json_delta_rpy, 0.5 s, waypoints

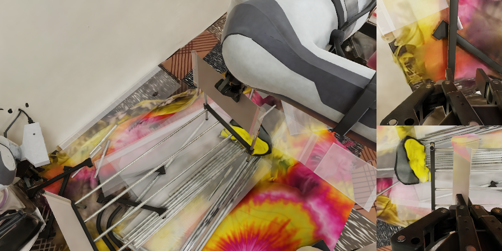R 470 -229 415, -6 -3 -100, -20 98 -2, 2. L 639 354 107, -1 -2 -100, -100 -3 1, 35. Camera 242 11 890, 40 -20 -90, -44 -90 0

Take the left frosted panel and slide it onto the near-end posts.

{"right": {"position": {"x": 19.6, "y": -27.1, "z": -6.6}, "rotation": {"roll": -2.2, "pitch": 0.4, "yaw": 0.2}, "grip": 0.00}, "left": {"position": {"x": 6.4, "y": 5.3, "z": -0.8}, "rotation": {"roll": 1.5, "pitch": -0.5, "yaw": 0.7}, "grip": 0.40}}
